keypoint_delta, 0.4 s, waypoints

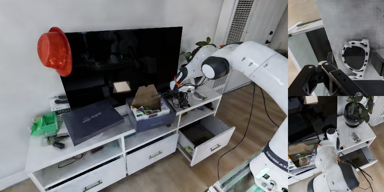R 338 724 985, 10 99 1, -22 1 97, 66. Camera 1229, 0 53 85, 100 -1 0

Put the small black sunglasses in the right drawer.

R499501499497501498496498507
